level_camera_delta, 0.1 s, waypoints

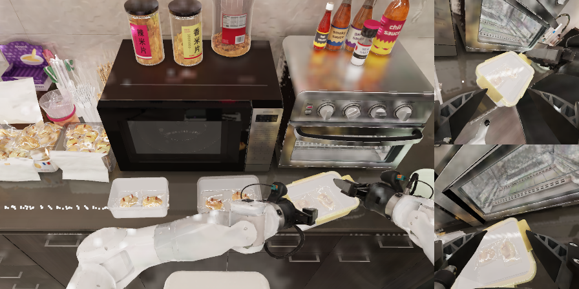R 391 743 507, -37 51 78, 88 46 13, 75. L 237 744 424, 64 58 51, 76 -43 -48, 76. Camera 854, 1 75 66, 100 -1 0

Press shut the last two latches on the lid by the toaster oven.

R499525498499500500501 L501524499500505500500
